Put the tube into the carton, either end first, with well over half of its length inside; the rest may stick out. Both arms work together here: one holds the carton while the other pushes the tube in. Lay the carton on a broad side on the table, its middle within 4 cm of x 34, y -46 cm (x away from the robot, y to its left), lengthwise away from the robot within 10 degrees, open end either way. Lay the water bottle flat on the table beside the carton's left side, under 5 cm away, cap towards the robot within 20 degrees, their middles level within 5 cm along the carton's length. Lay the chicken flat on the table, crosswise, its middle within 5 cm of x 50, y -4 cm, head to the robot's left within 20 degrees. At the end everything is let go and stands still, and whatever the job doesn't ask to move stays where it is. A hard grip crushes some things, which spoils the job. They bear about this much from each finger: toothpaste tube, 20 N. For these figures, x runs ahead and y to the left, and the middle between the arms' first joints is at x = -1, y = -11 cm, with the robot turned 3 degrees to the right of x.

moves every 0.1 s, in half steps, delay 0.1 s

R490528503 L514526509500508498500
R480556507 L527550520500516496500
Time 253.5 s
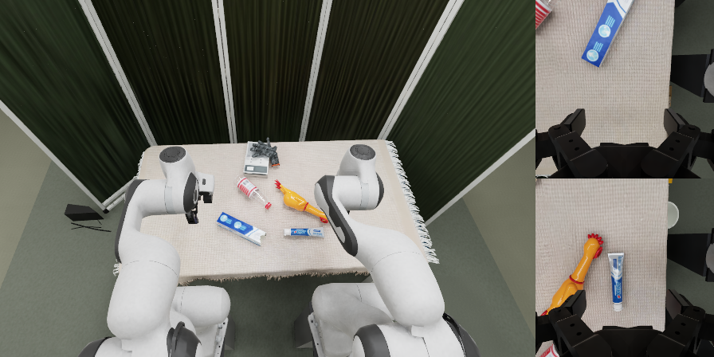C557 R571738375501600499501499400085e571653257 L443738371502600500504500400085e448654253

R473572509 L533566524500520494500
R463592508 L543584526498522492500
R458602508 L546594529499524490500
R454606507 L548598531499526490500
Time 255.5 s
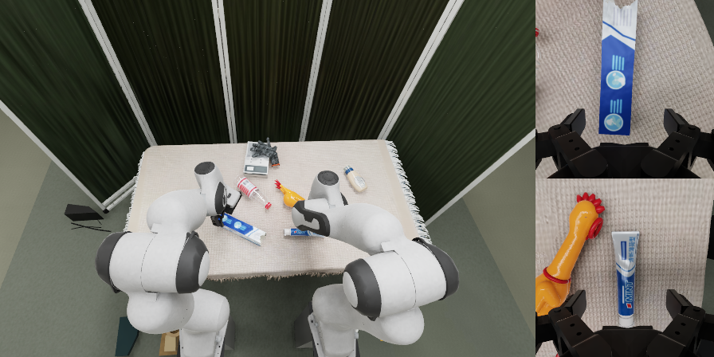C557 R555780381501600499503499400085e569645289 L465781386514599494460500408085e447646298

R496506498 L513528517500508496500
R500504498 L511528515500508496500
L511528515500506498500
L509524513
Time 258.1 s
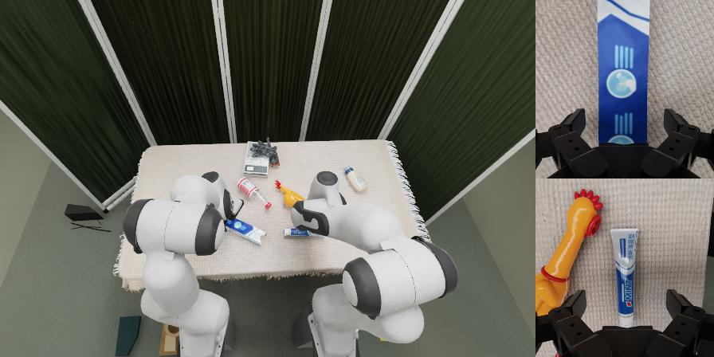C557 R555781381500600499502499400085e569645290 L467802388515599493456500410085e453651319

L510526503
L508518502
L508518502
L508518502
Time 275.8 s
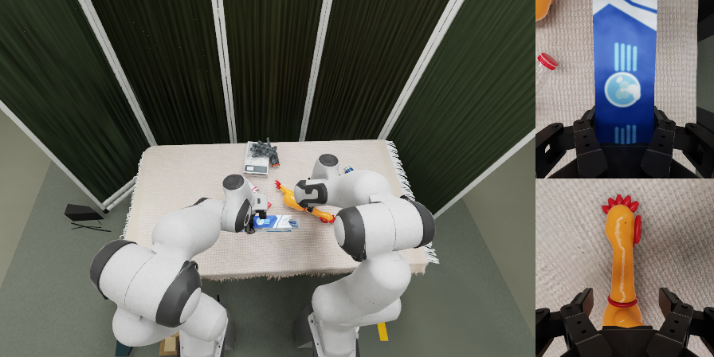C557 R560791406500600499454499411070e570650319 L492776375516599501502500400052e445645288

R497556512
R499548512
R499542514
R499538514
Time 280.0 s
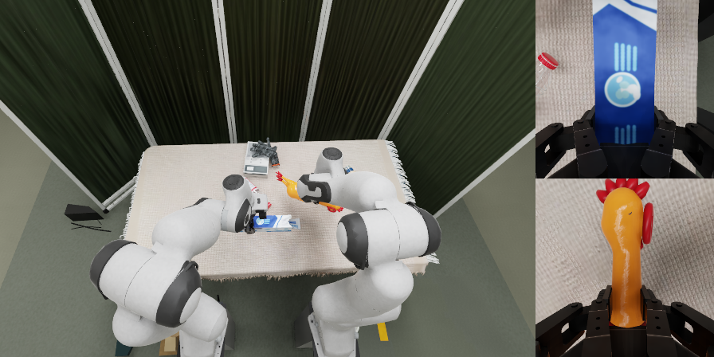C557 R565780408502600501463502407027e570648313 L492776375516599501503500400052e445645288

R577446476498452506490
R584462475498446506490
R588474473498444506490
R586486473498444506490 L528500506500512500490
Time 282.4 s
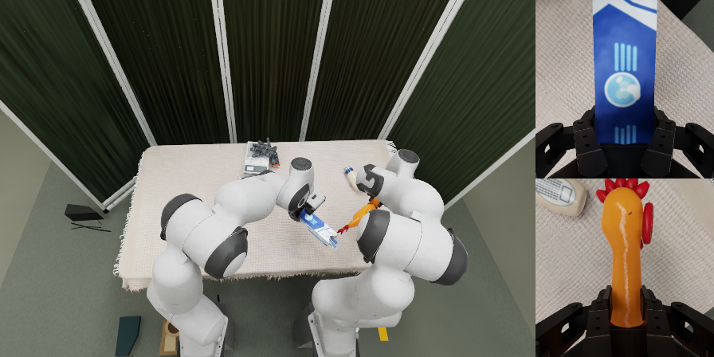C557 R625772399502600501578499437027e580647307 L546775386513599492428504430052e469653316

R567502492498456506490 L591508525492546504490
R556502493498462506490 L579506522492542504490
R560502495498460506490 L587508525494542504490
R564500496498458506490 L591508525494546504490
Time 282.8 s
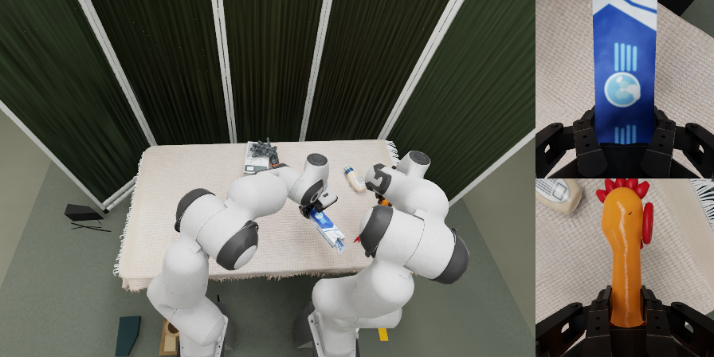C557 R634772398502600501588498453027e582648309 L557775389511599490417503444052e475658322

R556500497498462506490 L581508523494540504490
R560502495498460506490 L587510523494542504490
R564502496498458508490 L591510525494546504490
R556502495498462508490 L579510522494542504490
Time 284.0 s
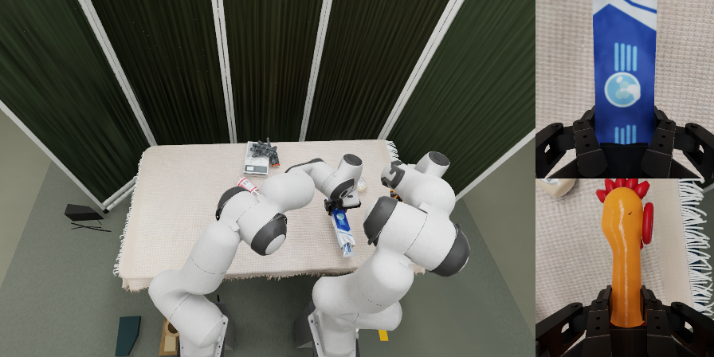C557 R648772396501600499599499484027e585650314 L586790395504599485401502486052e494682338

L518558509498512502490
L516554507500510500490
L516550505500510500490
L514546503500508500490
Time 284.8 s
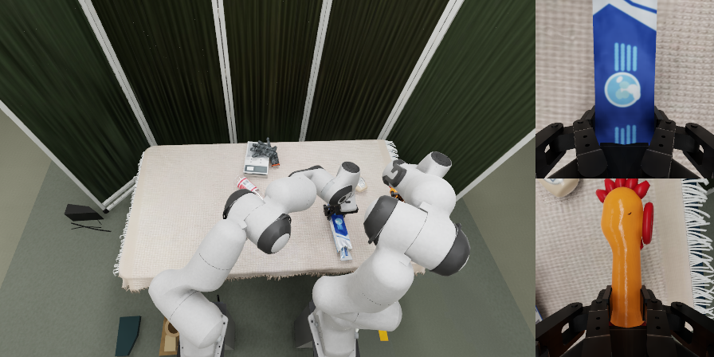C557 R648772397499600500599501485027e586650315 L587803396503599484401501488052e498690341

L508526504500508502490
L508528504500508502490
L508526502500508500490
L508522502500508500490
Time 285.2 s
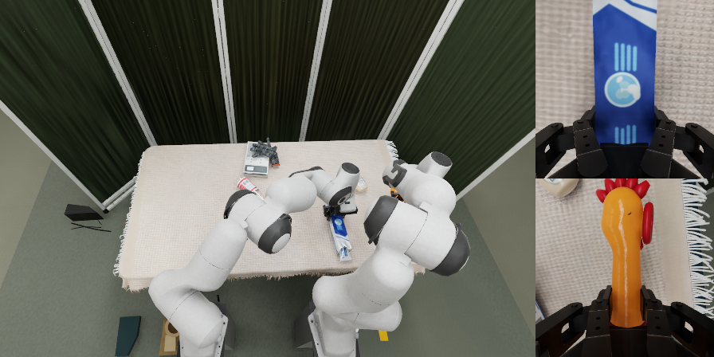C557 R648772396499600500599501485027e586650315 L587805396503599484401501488052e498691341

L508518502500508500490
L508514502500508500490
L508510502500508502490
L508510502500508502490
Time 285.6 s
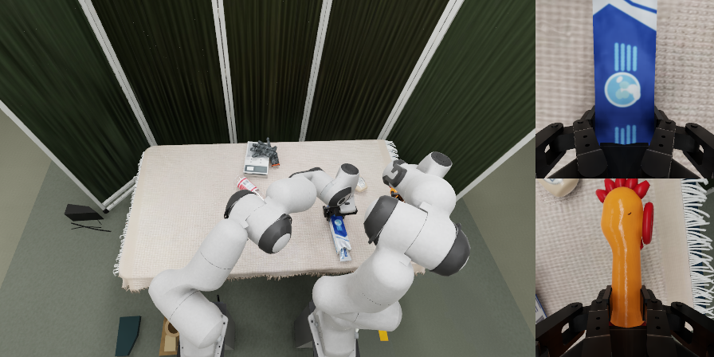C557 R648772396499600500599501485027e586650315 L587806396503599484401501488052e498692342

L506510502500508502490
L500508502500506502490
L496506502
L494500502
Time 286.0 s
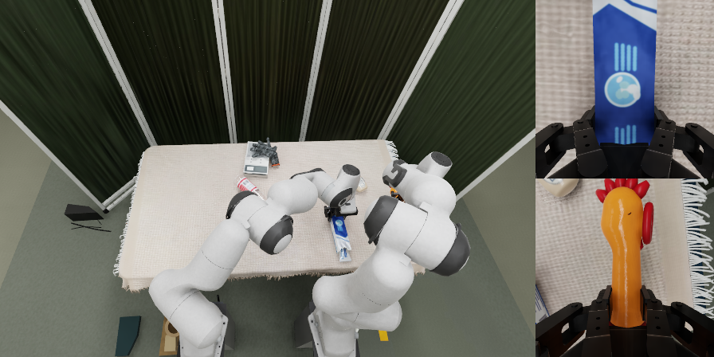C557 R648772396499600500599501485027e586650315 L589807396504599484400502491052e499694342

L492498502
L494498500
L496498498
L498498496
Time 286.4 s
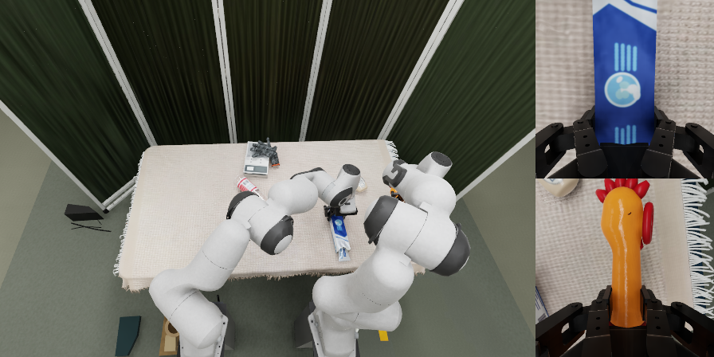C557 R648772396499600500599501485027e586650315 L588808397502599484400501492052e500694342

L500498496
hold
hold
L500498498498498500520
L500498498498498500520
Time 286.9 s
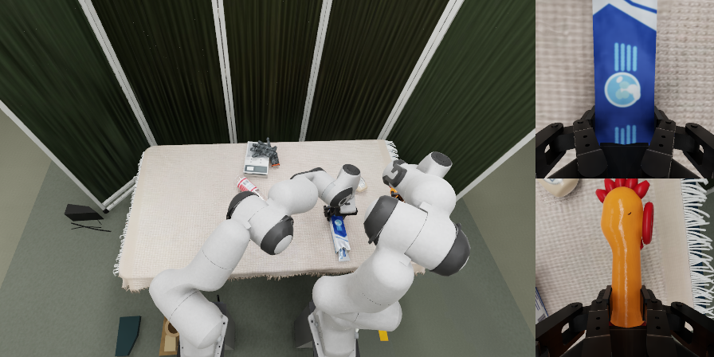C557 R648772396499600500599501485027e586650315 L588808396502599484400501492052e500694342

L500498498500498500520
L500498498500498500513
hold
hold
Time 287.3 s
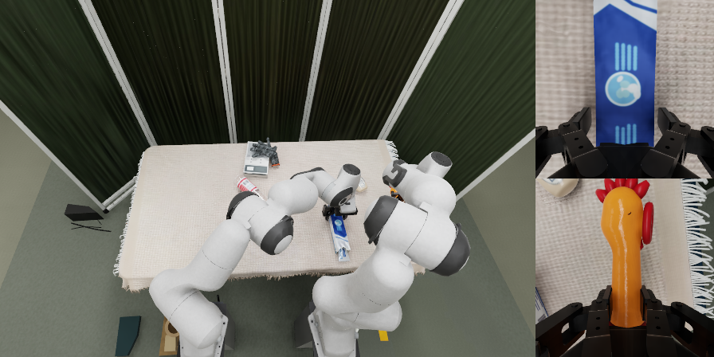C557 R648772396499600500599501485027e586650315 L588807397502599484400501492072e500694342

hold
hold
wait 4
L498464500500500500513
L498428500500500500513
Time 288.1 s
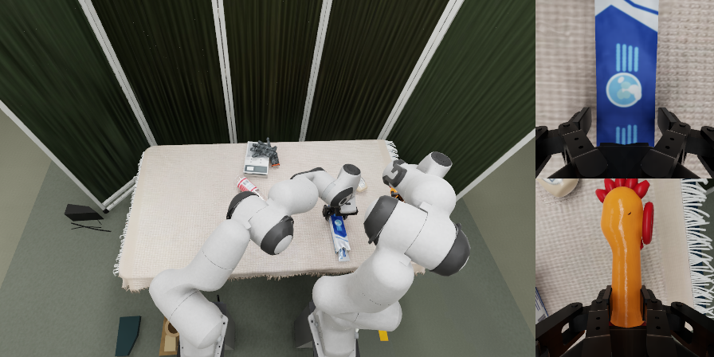C557 R648772396499600500599501484027e586650315 L588807396502599484400501491074e500694341

L486386503500498500510
L476358507500496500500
L447376515502490500500
L421408520502486500500
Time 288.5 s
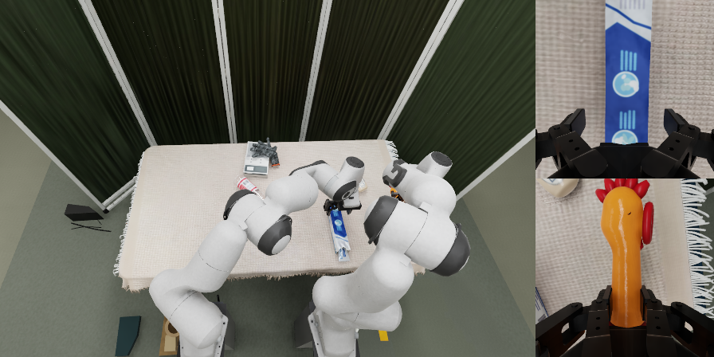C557 R648772396499600500599501484027e586650315 L588793398503599485400501490085e497688340

L401444522502484502500
L415476511500488502500
L415492513502486502500
L417500515504486500500
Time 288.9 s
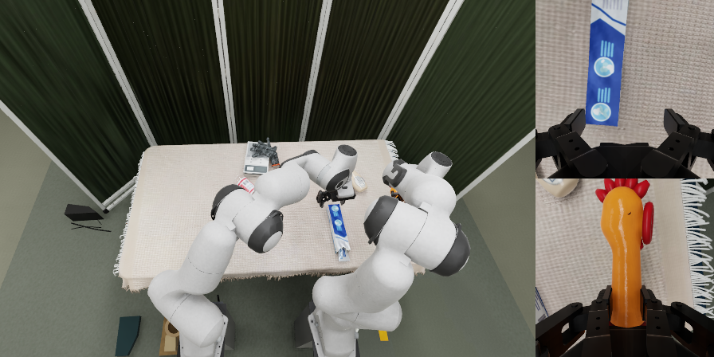C557 R648772396499600500599501484027e586650315 L577783402502599485401500483085e490678338

L411500521506482498500
L431500516506486496500
L425498520506486496500
L421496522506484496500
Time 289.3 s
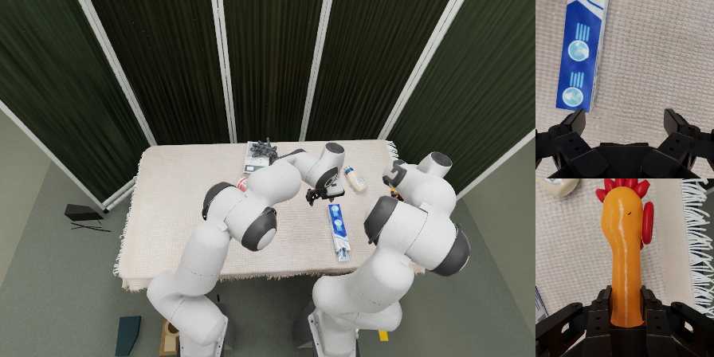C557 R648772396499600500599501484027e586650315 L566783405502599486403499476085e486674337

L412496525508482498500
L431498520508486498500
L429498520508486496500
L427498522508486496500
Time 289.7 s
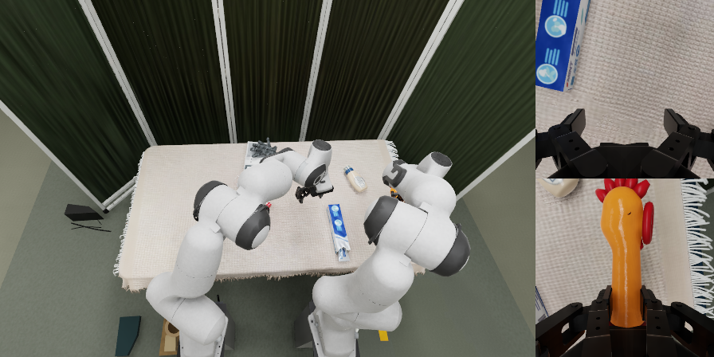C557 R648772396499600500599501485027e586650315 L555783409502599488405498468085e481670336

L414498525508484496500
L433498520506486498500
L429496522508486498500
L427496524508484498500
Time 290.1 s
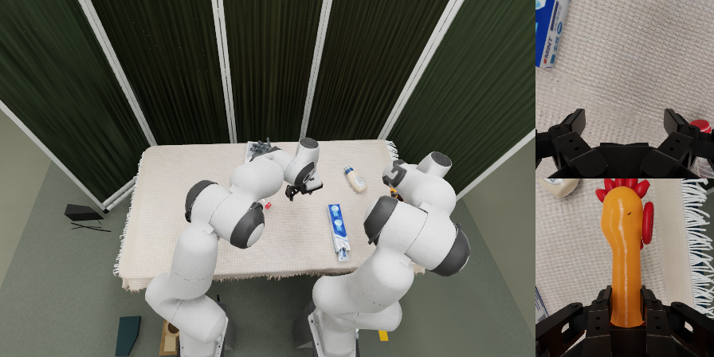C557 R648772396499600500599501485027e586650315 L544783412503599489408498461085e477666335

L418498527508482498500
L435498520508488498500
L431498522508486498500
L429498524508486498500
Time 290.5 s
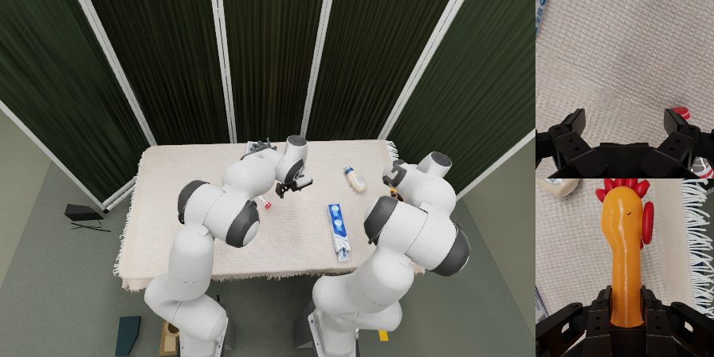C557 R648772396499600500599501485027e586650315 L533783416502600491411498454085e473664334

L418498527508484498500
L437498522508488496500
L431498524508486498500
L429498524508486498500
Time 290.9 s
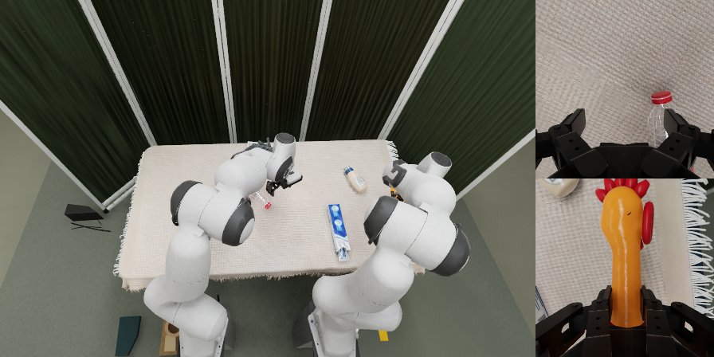C557 R648772396499600500599501485027e586650315 L522783420502600493415498447085e470663333

L418500527510484499500
L437500522508488498500
L433498524508486498500
L430498526508486500500
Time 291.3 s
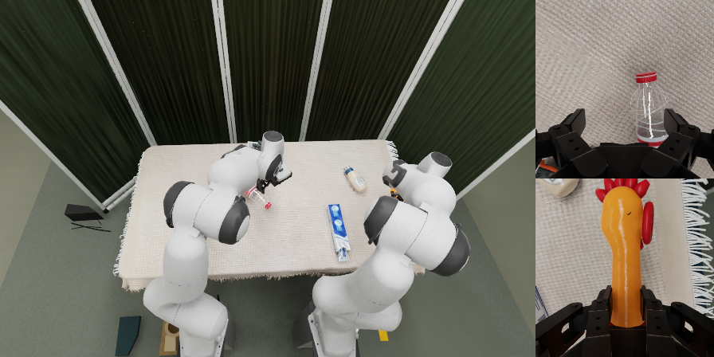C557 R648772396499600500599501485027e586650315 L511783423502600494420498440085e467661333

L426498528508484500500
L439498525508488500500
L443500523508490500500
L453500519508492500500
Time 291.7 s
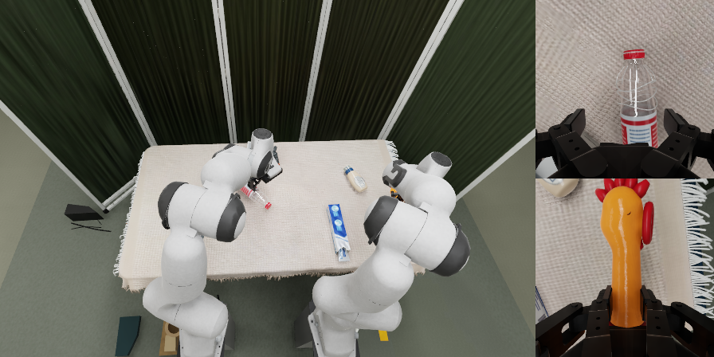C557 R648772396499600500599501485027e586650315 L500783427501600495425498434085e464661333

L457500518508492500500
L463500516508494500500
L467498514508494500500
L473498513508496500500
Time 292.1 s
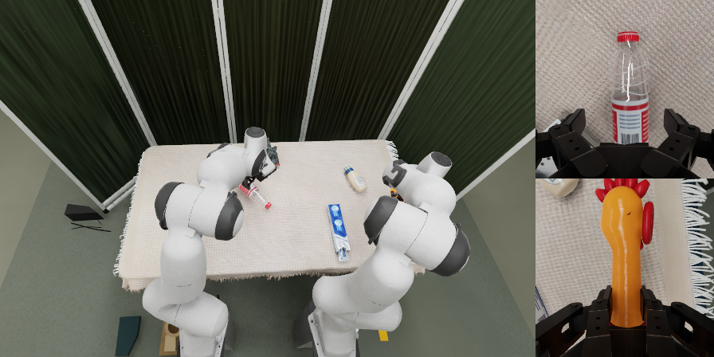C557 R648772396499600500599501485027e586650315 L494783429501600496428498431085e463660333

L477498511508498500500
L477500511508498500500
L477500511508498500500
L477500511506498500500
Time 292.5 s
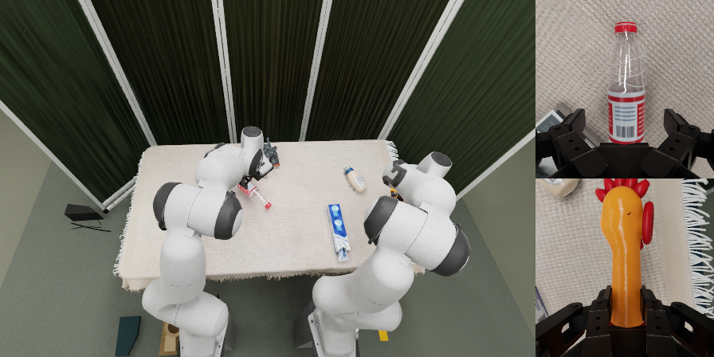C557 R648772396499600500599501485027e586650315 L491783430500600497430498429085e462660333

L481500509506498500500
L487498509506500500500
L494498508506502500500
L496498506506502500500
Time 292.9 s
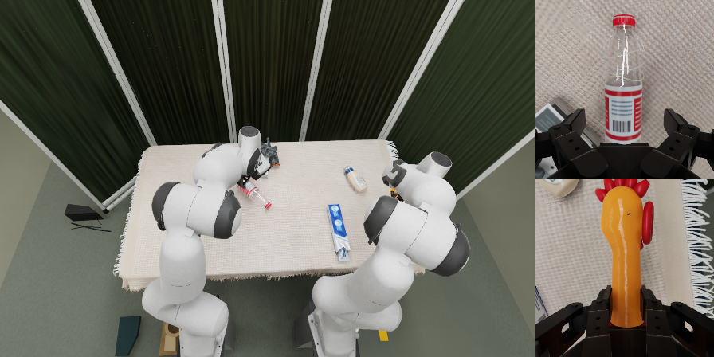C557 R648772396499600500599501485027e586650315 L489783431500600497431498428085e461660334

L496498506506502500500
L496500506506502500500
L496500504
L496500502
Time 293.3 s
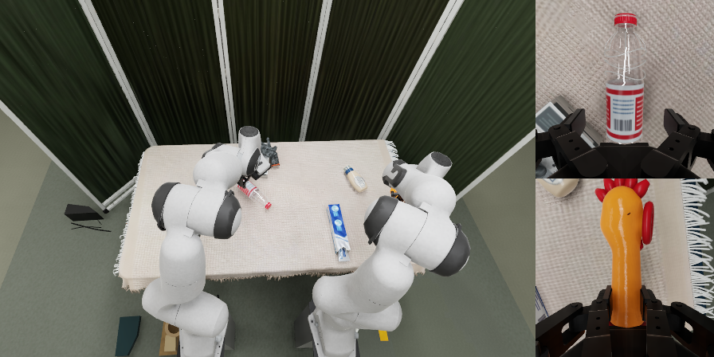C557 R648772396499600500599501485027e586650315 L489783431501600498431499428085e461660333

hold
hold
hold
hold
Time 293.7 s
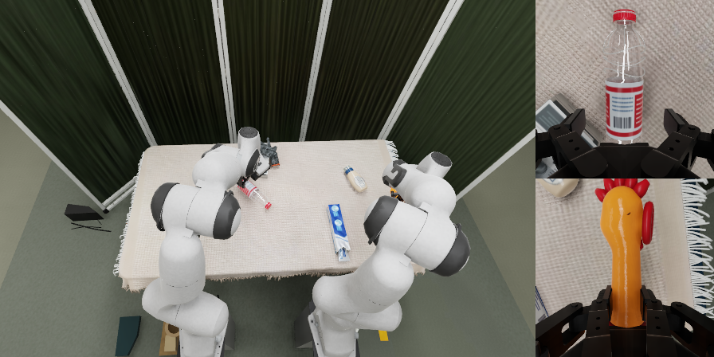C557 R648772396499600500599501485027e586650315 L488783431500600500430500428085e461660333

hold
hold
hold
hold
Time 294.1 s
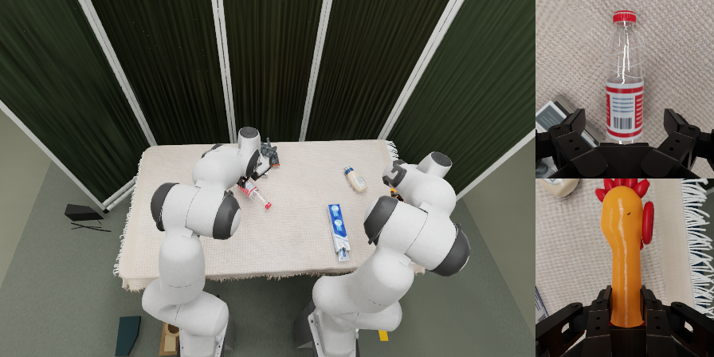C557 R648772396499600500599501485027e586650315 L488783431500600500430500429085e461660333

hold
L500530500
L500560500
L500560502
L500572504
L502572506
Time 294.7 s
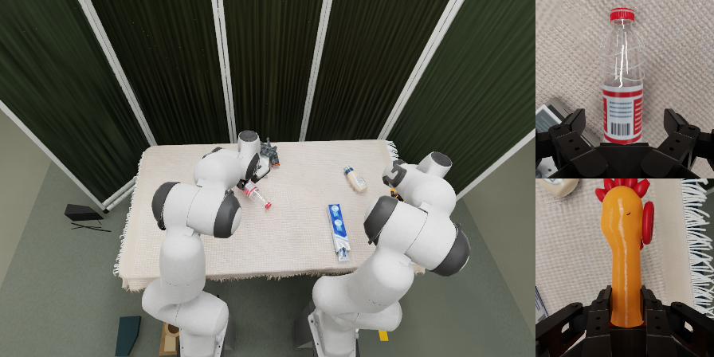C557 R648772396499600500599501485027e586650315 L488788430500600500430500429085e461661335

L504570508
L504558508
L503550510
L503542510
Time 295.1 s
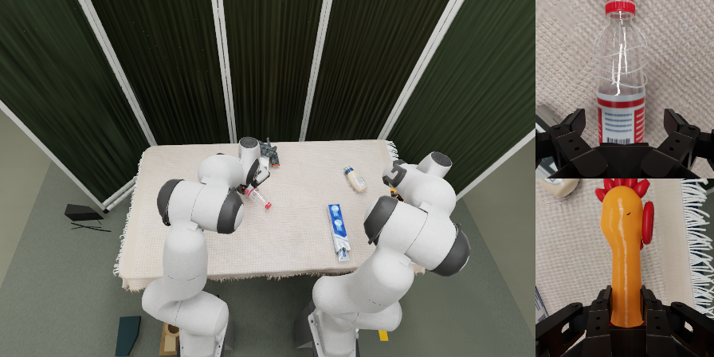C557 R648772396499600500599501485027e586650315 L488796430500600500430500429085e463664338

L503538510
L503534512
L503528512
L503528512
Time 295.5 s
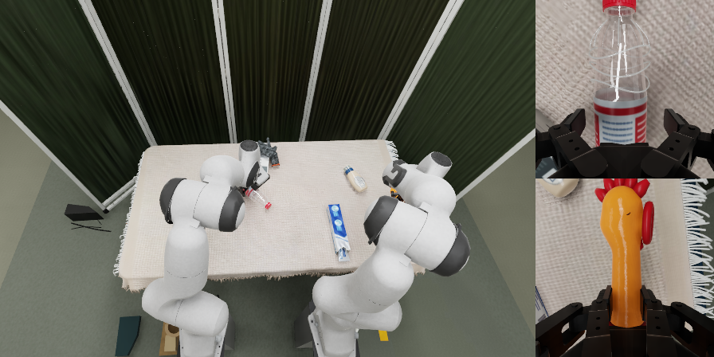C557 R648772396499600500599501485027e586650315 L488800430500600500430500429085e463666340

L503528512
L503530512
L503526512
L503522512
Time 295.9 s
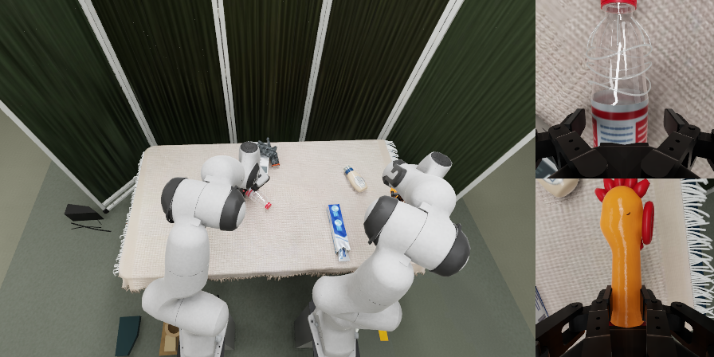C557 R648772396499600500599501485027e586650315 L488803430500600500430500429085e463667341

L503516512
L503514514
L503510514
L503508512500500498460
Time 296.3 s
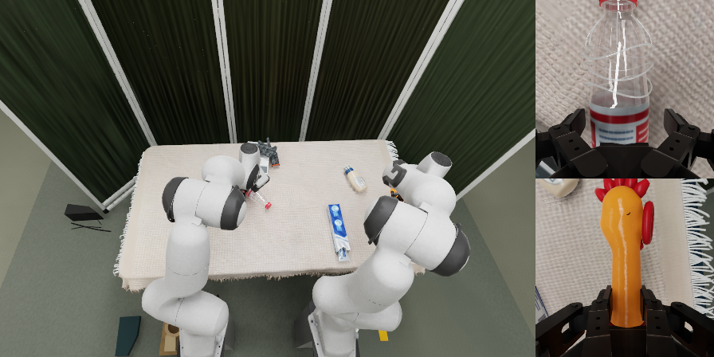C557 R648772396499600500599501485027e586650315 L488804430500600500430500429085e464668342

L504506508500500498460
L502502504500500498460
L502500500500500498460
L502498498500500498460
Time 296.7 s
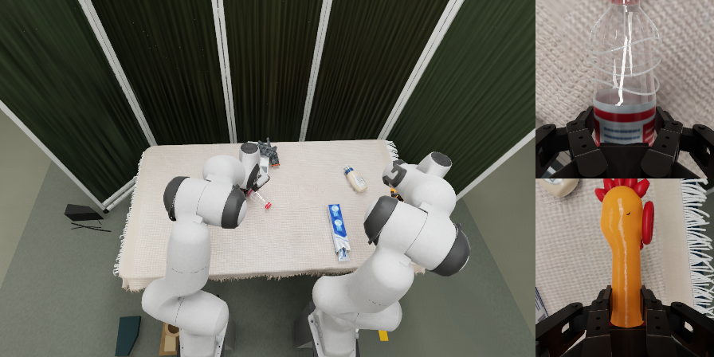C557 R648772396499600500599501485027e586650315 L488805432500600500430500429061e464669344

L500498496500500500460
L500500496500502500460
L500500496500502500460
hold
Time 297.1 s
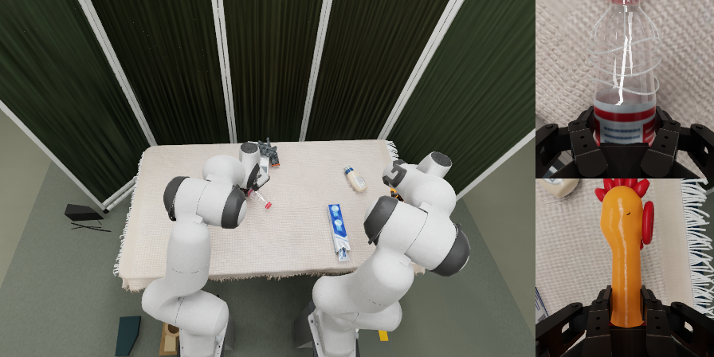C557 R648772396499600500599501485027e586650315 L488805432500600500430500428059e464669344

hold
hold
hold
hold
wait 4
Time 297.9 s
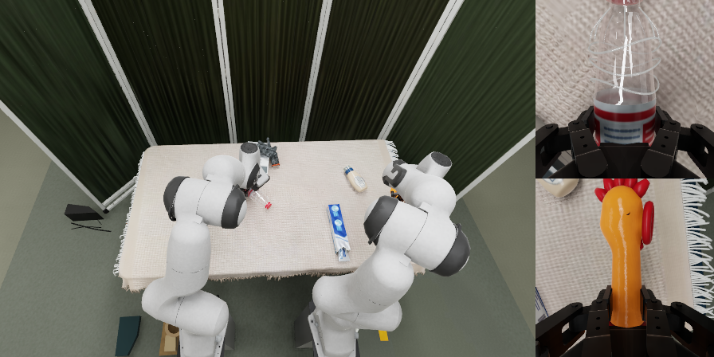C557 R648772396499600500599501485027e586650315 L488805432500600500430501429059e464669344

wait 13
L498462500
L500424498
L517382489500504500490
L531350480498508500490
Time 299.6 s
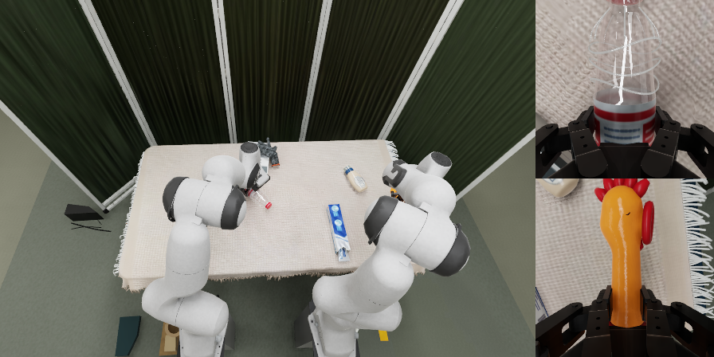C557 R648772396499600500599501485027e586650315 L489802431501600501429501429059e464667341

L560350459498516500490
L583364443498522502490
L590402435500526502490
L584436435500526504490
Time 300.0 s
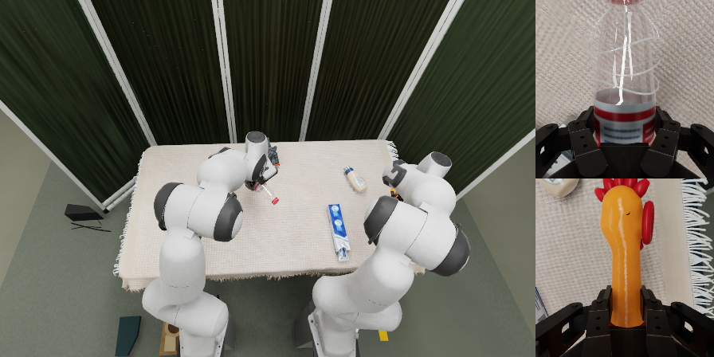C557 R648772396499600500599501485027e586650315 L499783427503600501425502434059e463659332

L571460442500526504490
L542476462500518506490
L540482466500518506490
L546482469500520506490
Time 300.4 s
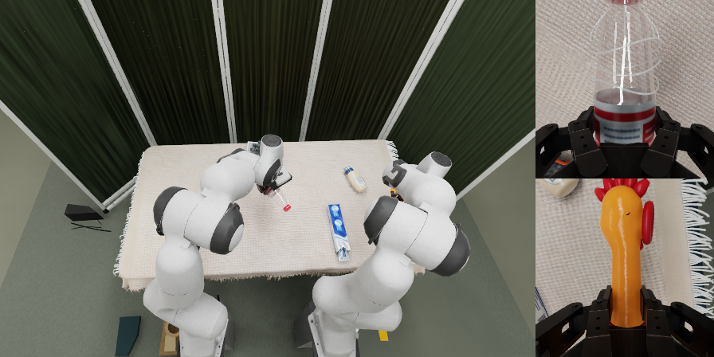C557 R648772396499600500599501485027e586650315 L513777418503600500418503443059e464656325

L558480461500522506490
L548480471500518506490
L552480467500520506490
L554482467502520504490
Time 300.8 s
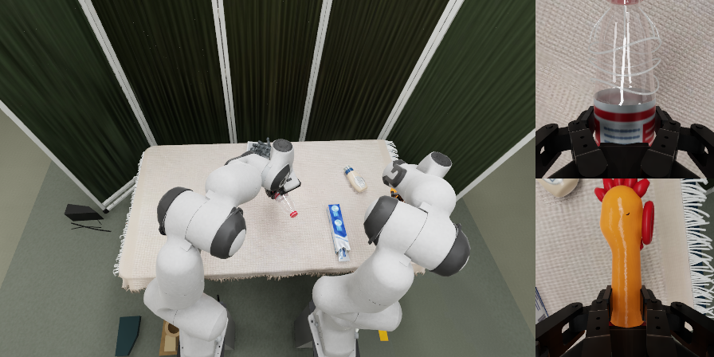C557 R648772396499600500599501485027e586650315 L522777411503600500413502451059e466656324

L562482463502522504490
L548482473502518504490
L552482473502520506490
L556484473502522506490
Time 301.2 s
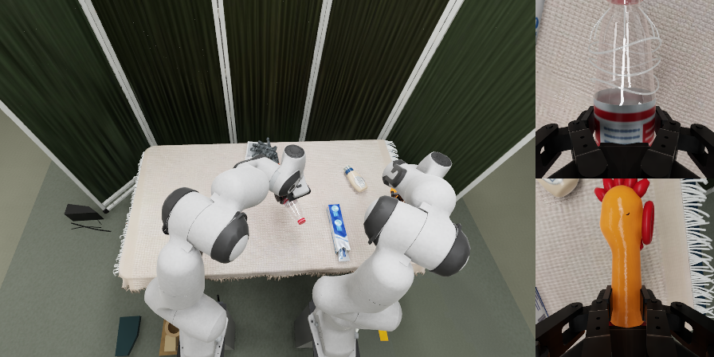C557 R648772396499600500599501485027e586650315 L532777405503600499409503459059e468656322

L564484470502524506490
L553484479502518504490
L557486479502518504490
L563488482502520504490
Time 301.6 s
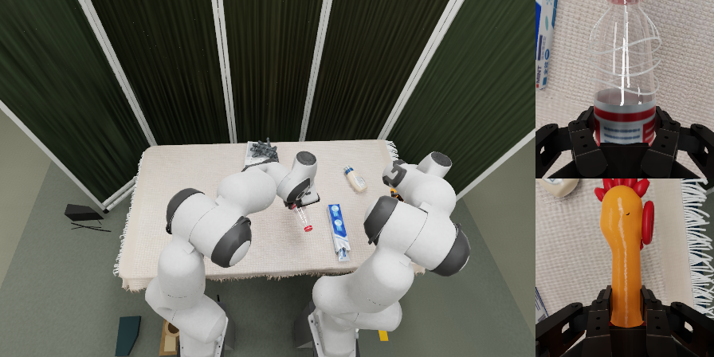C557 R648772396499600500599501485027e586650315 L541777397503600499405503469059e470656321

L573492480502522504490
L563494490502518504490
L565510490502518506490
L565524490502518506490
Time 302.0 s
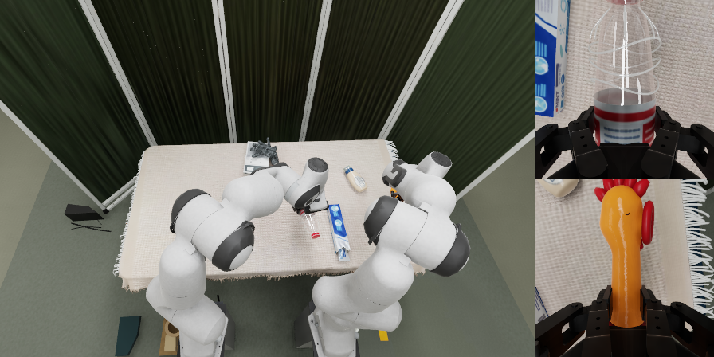C557 R648772396499600500599501485027e586650315 L550776391503600500403503478059e473656320

L573536488500520506490
L560530497500516504490
L556544503502512502490
L549558511504510502490
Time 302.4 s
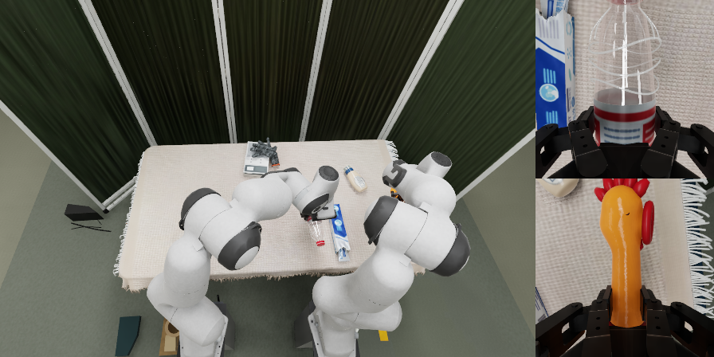C557 R648772396499600500599501485027e586650315 L558781385501600498401501486059e477659322

L549570513504510500490
L545560517504506500490
L539560520
L533554526
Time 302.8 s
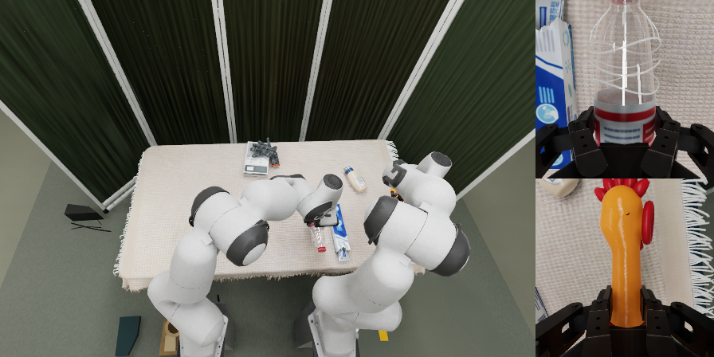C557 R648772396499600500599501485027e586650315 L562791382500600497400500492059e481663326

L528548530506500498490
L524542531
L522536531506498498490
L520528531506496500490
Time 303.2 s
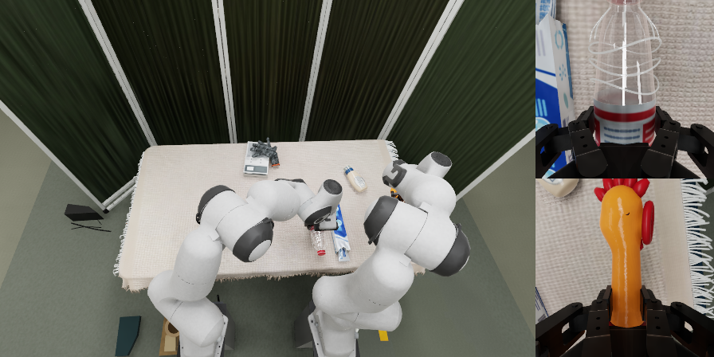C557 R648772396499600500599501485027e586650315 L563798381501600497400501494059e484666329

L520522531506496500490
L518516533506496500490
L518514533506496498490
L518516533506496498490
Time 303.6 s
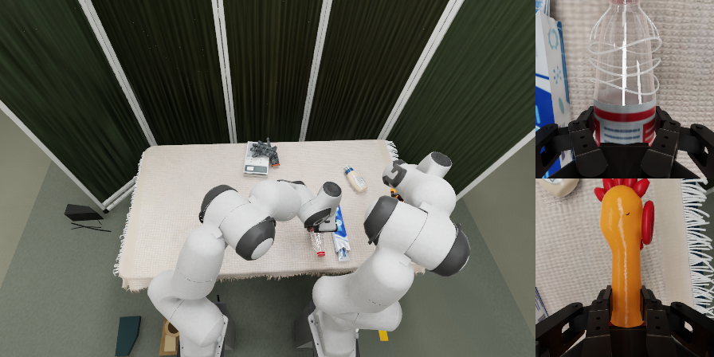C557 R648772396499600500599501485027e586650315 L563802381501600497400500494059e485668330

L518518533506496500490
L516516531506496500490
L518512533506496500490
L518506533508496498490
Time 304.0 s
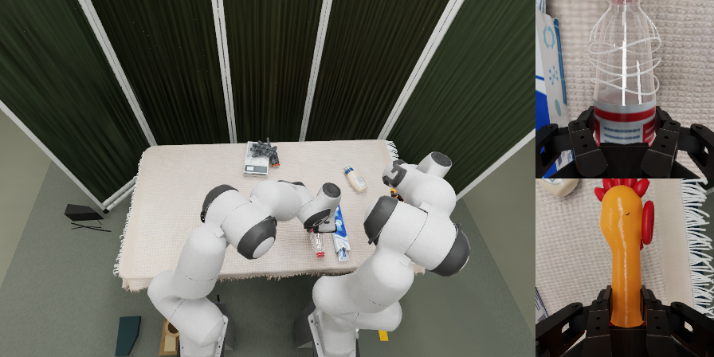C557 R648772396499600500599501485027e586650315 L563804381501600496400500494059e486669331

L518502533508496498490
L516504531506496500490
L514504529506496500490
L515502525
